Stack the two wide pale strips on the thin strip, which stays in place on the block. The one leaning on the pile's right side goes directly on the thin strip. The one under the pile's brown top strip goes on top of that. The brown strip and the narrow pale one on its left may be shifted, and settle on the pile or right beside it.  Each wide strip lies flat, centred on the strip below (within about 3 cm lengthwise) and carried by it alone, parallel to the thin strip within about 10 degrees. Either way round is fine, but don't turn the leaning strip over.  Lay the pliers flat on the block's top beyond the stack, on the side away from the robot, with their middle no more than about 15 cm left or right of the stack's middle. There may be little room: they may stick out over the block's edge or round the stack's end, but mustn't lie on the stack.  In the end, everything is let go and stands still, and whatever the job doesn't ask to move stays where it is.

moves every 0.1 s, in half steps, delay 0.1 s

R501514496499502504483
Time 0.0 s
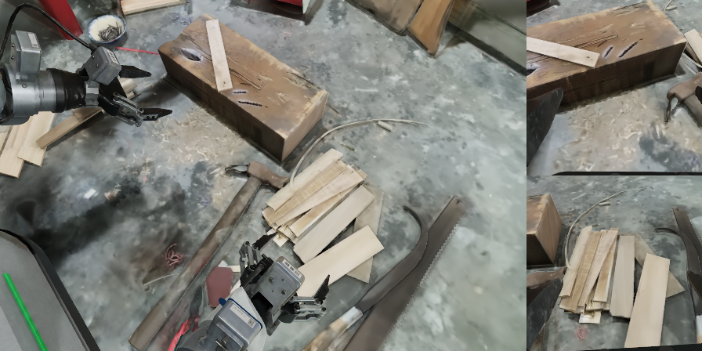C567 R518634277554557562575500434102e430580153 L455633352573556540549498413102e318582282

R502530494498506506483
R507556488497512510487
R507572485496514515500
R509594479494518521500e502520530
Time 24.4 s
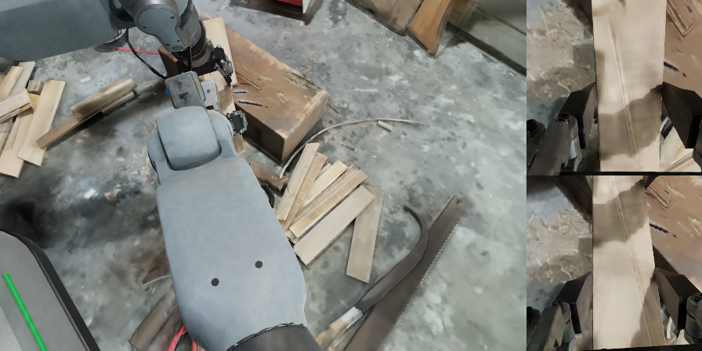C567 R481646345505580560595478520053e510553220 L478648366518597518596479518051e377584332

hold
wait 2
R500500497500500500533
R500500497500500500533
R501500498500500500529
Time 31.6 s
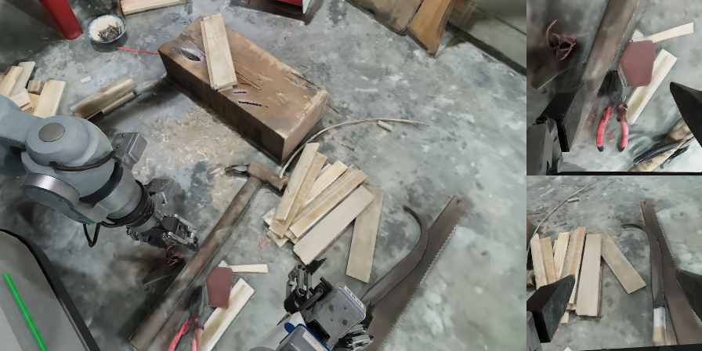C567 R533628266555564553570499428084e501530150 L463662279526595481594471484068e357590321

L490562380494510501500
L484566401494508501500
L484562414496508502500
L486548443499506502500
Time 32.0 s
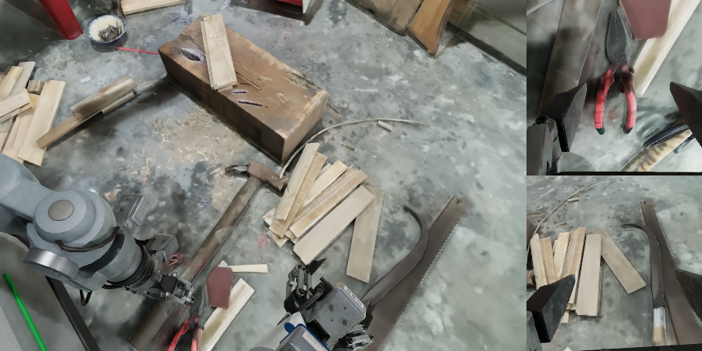C567 R533628266555564553570499428084e501530150 L462673257526593475593469480068e360594311

L491532457
L494518482
L498506493
Le504498508
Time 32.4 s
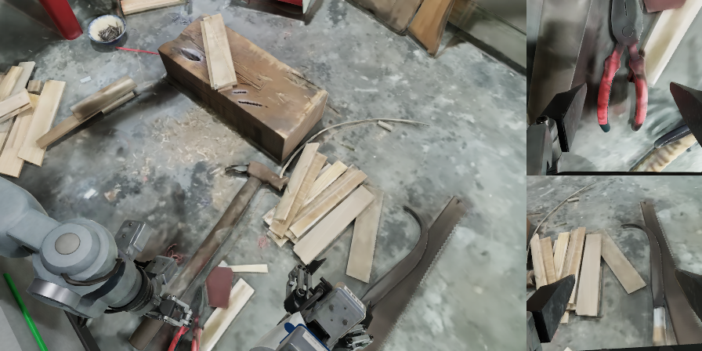C567 R533628266555564553570499428084e501530150 L461678250525593474593469478068e361595307

hold
hold
hold
hold
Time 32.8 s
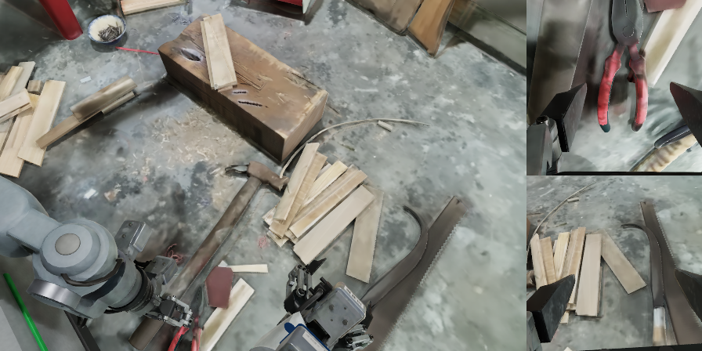C567 R533628266555564553570499428084e501530150 L461678250525593474593470478068e362595307

L504514495499502502500
L507526491
L511544483
L512556479
L509552482499502502500
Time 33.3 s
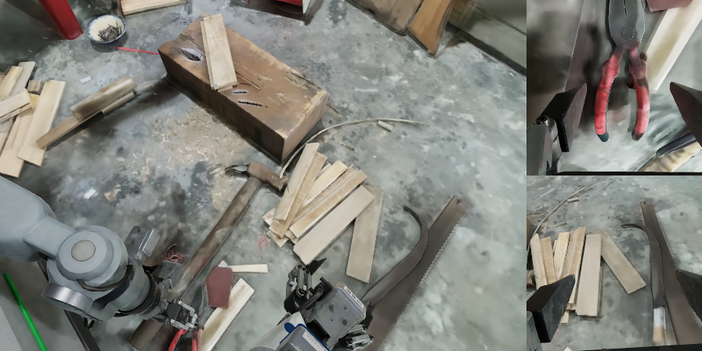C567 R533628266555564553570499428084e501530150 L463684248524593473593469478068e364595306

L505540487
L505528494e519500505
L503520492e518498509
L504510498
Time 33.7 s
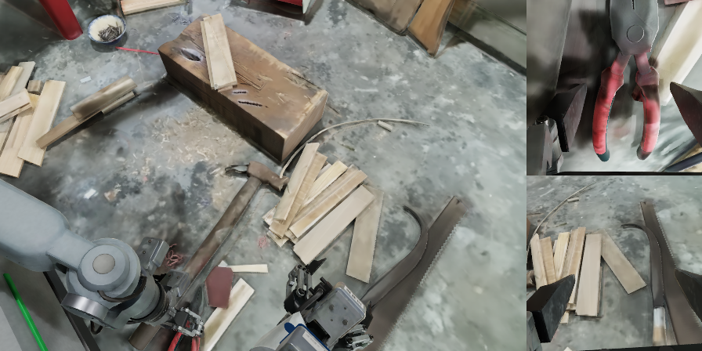C567 R533628266555564553570499428084e501530150 L464691245524593472593470478068e368596304

L501504498
L496504502
L494504501
L494504501
L496504502
L496504502
L496504502
L496504502
L496504502
L496504502
L496504502
L496504502
L496504502502500501460
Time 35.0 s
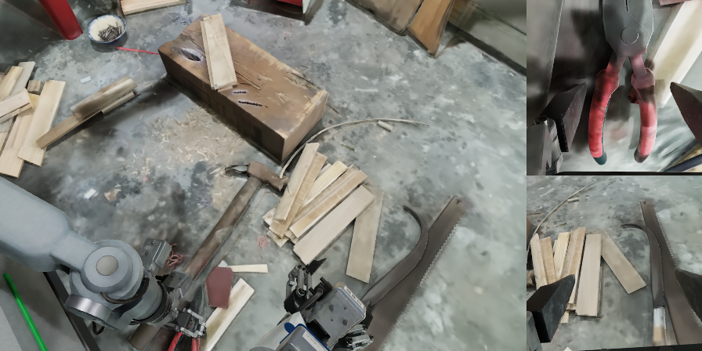C567 R533628266555564553570499428084e501530150 L465692245524593473592469477068e369596304

L496504502502500501460
L497504500500500500460
L498502499500500500460
L497502500500500500460
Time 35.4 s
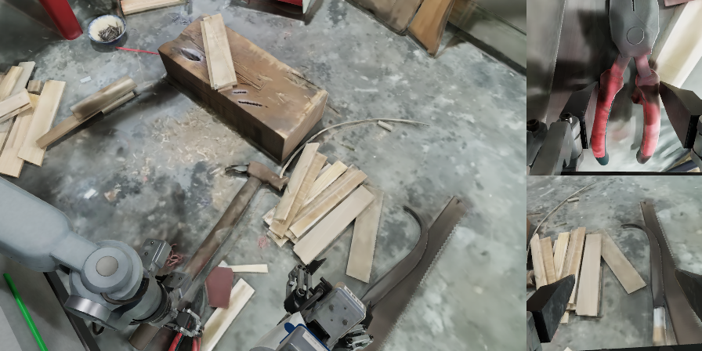C567 R533628266555564553570499428084e501530150 L465692245524593473593470477049e369596304

L497502500500500500460
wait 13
L498482503
L499464507
L510428520500498497490
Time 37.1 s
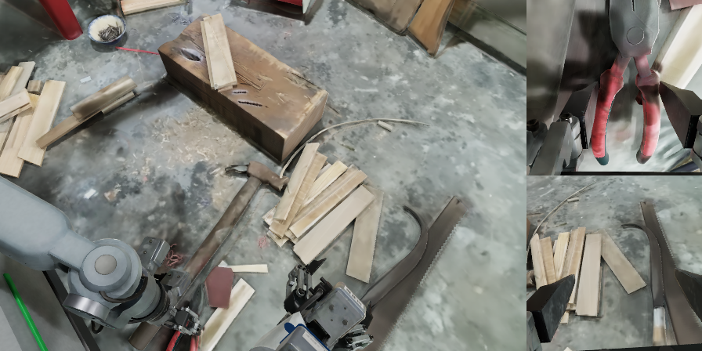C567 R533628266555564553570499428084e501530150 L463691246523594474593471477049e368595306

L522402533498496496490
L533406574499490494490
L537418602498484493490
L535430621499480494490
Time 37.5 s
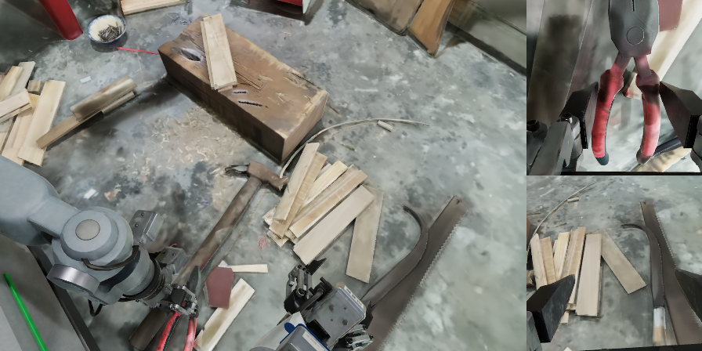C567 R533628266555564553570499428084e501530150 L465677257524594475594471482049e365593312

L533432620499480494490
L535430617499482494490
L533432620501482496490
L533432623501482496490
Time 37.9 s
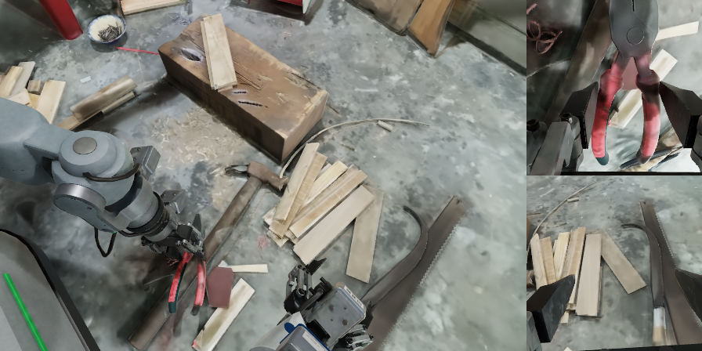C567 R533628266555564553570499428084e501530150 L469667282528594478595471494049e361589322

L532434622499482494490
L534440626501482493490
L534444626502482494490
L534452628501480496490
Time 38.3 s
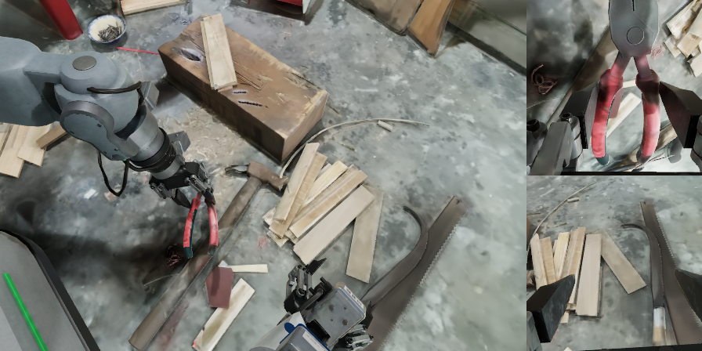C567 R533628266555564553570499428084e501530150 L473657306532593482595469507049e359585331

L534458631501480496490
L535466634502480497490
L536470632501480498490
L536478632500478497490
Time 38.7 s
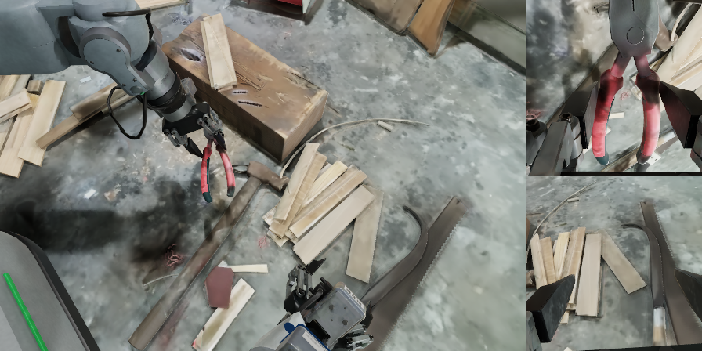C567 R533628266555564553570499428084e501530150 L478650332535593487593468520049e361581337

L538484636501478496490
L536492635501478496490
L540494633500478497490
L541498632500478497490
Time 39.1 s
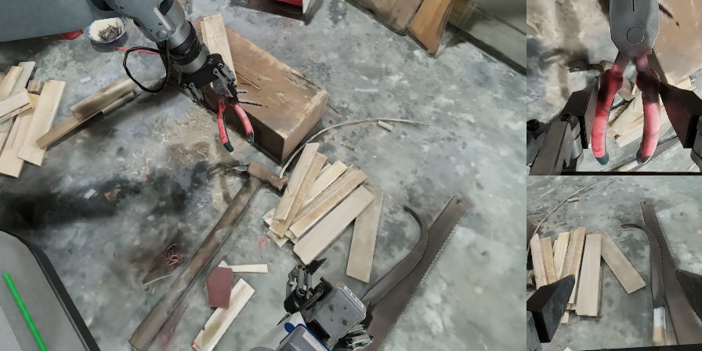C567 R533628266555564553570499428084e501530150 L484650358537592493588467533049e368578341

L541498632500478497490
L539500632500478497490
L541500632500478497490
L539510615500482497490
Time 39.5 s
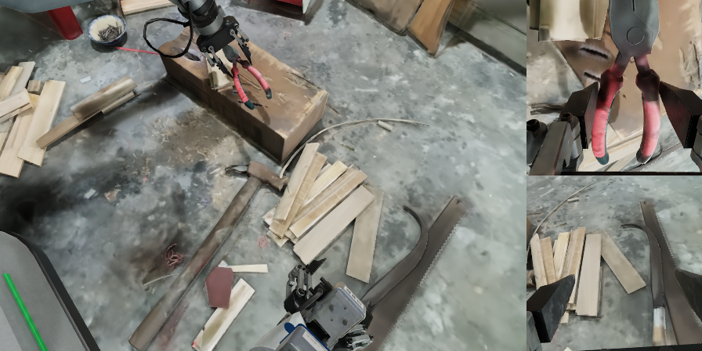C567 R533628266555564553570499428084e501530150 L491651384539592498582466546049e380573345

L536518597501484498490
L525528555500492500490
L520528523
L513516505
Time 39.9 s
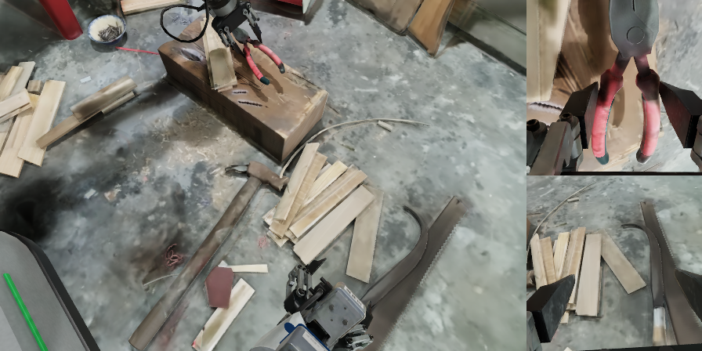C567 R533628266555564553570499428084e501530150 L496656401539592502578465552049e393568347

L510500500
L512490501
L513488500
L511488499
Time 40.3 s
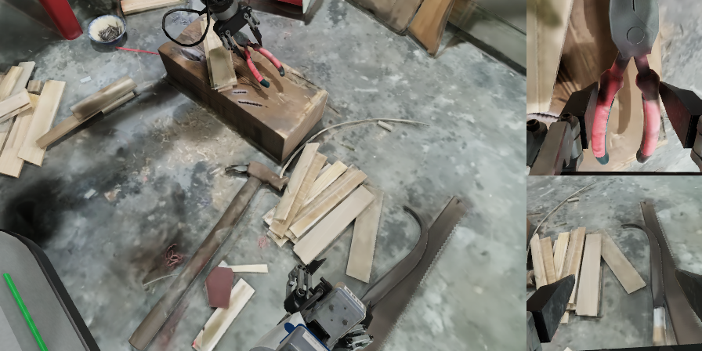C567 R533628266555564553570499428084e501530150 L496658401539592502578466553049e396567347

L512488497
L511490499
L506494499
hold
hold
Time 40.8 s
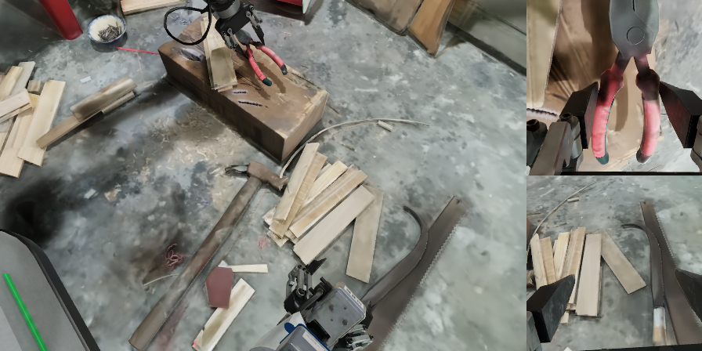C567 R533628266555564553570499428084e501530150 L497657401540592502578465552049e396567347

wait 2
L498514499
L497526500500498500490
L494536498
L494536498
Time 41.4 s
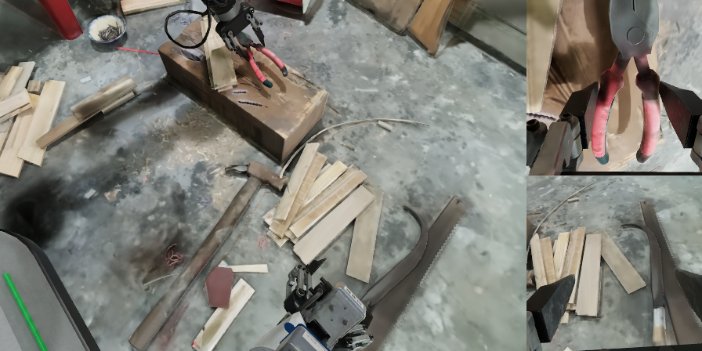C567 R533628266555564553570499428084e501530150 L497660401540592502577465553049e397567346

L494530498
L497520500
L502506501
hold
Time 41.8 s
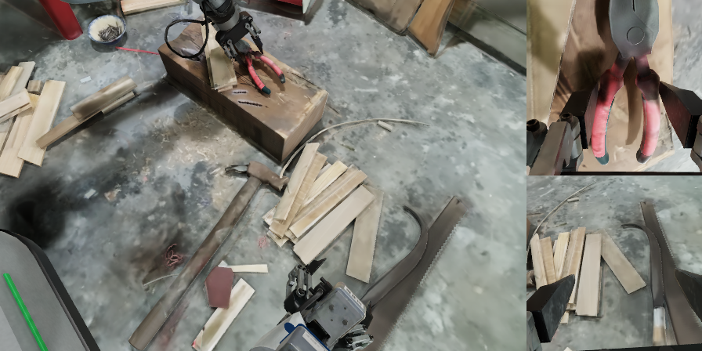C567 R533628266555564553570499428084e501530150 L496665401540592502577465553049e398567345

hold
hold
L502500501500500500518
L502500501500500500518
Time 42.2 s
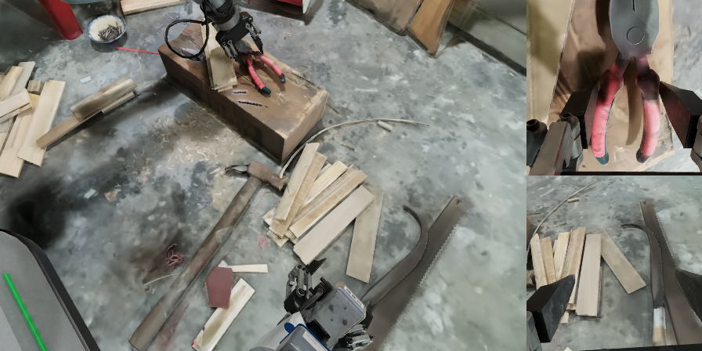C567 R533628266555564553570499428084e501530150 L496665401540592502577465553050e399567345

L500500500501500498516
L496504499500500500505
L493506499
L494504501
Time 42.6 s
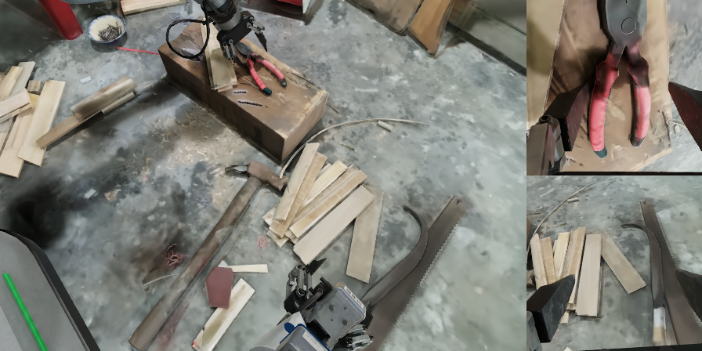C567 R533628266555564553570499428084e501530150 L497664401540591502577464553066e398567345

hold
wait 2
L493484499
L486466499
L474446495
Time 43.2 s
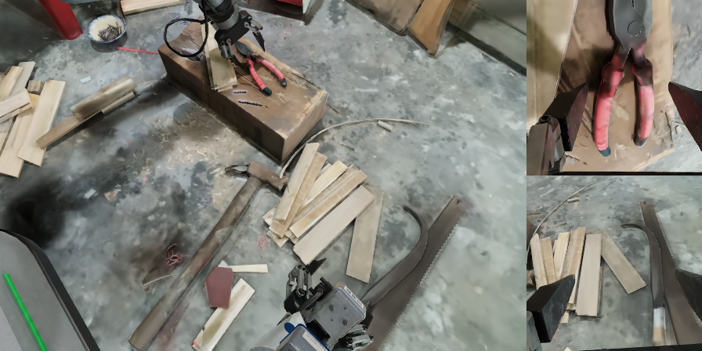C567 R533628266555564553570499428084e501530150 L495663401540592502577465553066e395568346

L467434484
L447434458
L434438435
L432452428
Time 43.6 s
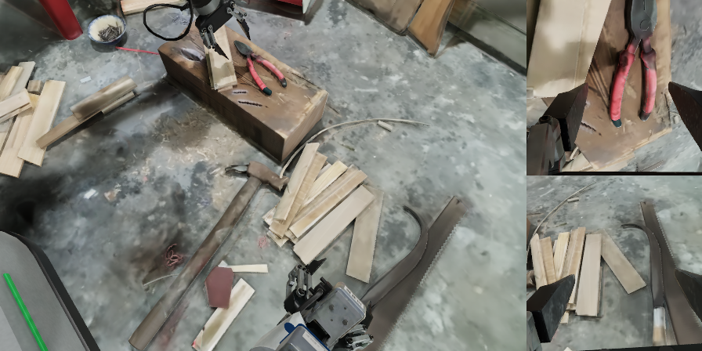C567 R533628266555564553570499428084e501530150 L485651396539592503577466554066e379571347

L441456436e411520481
L460466454e438512485
L473476469
L488488483
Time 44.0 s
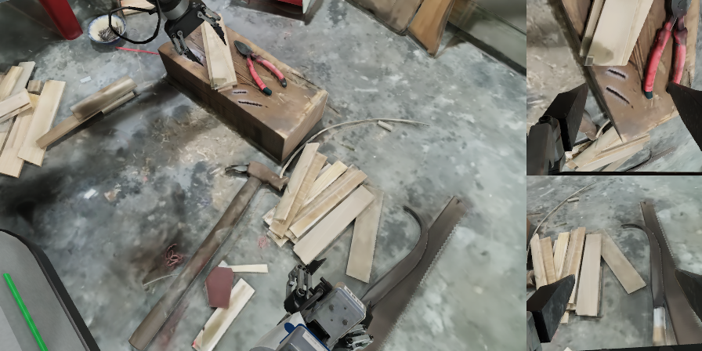C567 R533628266555564553570499428084e501530150 L474644386540592502577465553066e363575345

L496496492
hold
hold
hold
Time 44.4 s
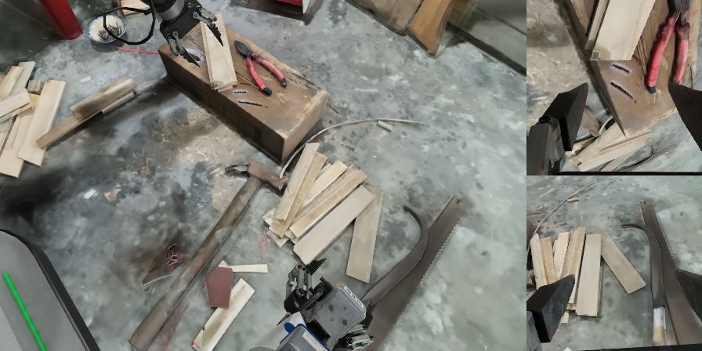C567 R533628266555564553570499428084e501530150 L473643385540592502577465553066e360575345

hold
hold
hold
hold
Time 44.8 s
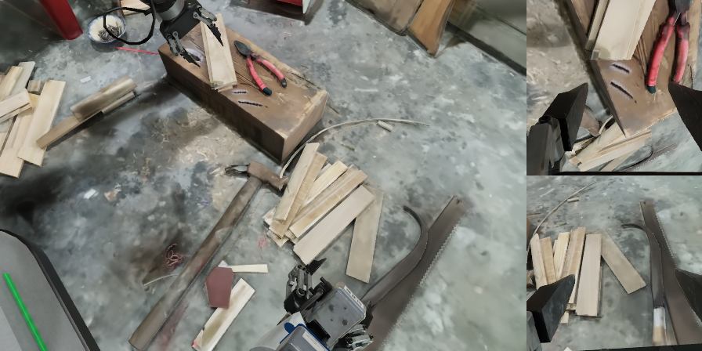C567 R533628266555564553570499428084e501530150 L473643384540592502577465553066e360575344

hold
hold
hold
hold
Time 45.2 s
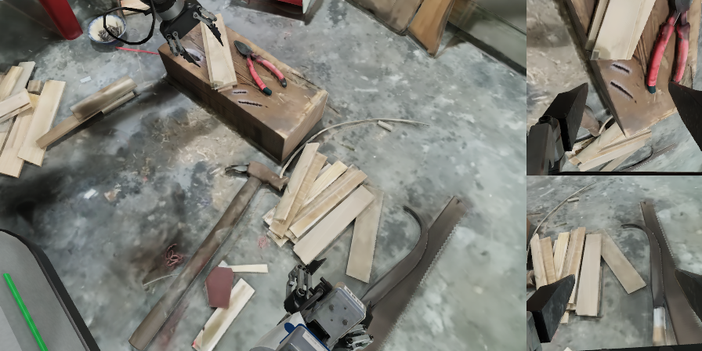C567 R533628266555564553570499428084e501530150 L473643384540592502577465553066e360575344

hold
hold
hold
hold
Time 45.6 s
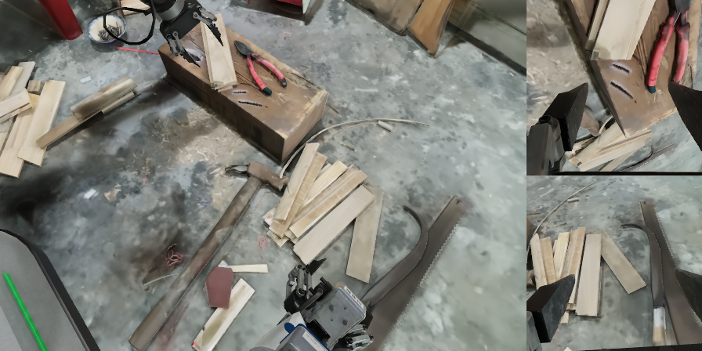C567 R533628266555564553570499428084e501530150 L473643384540592502577465553066e360575344

done
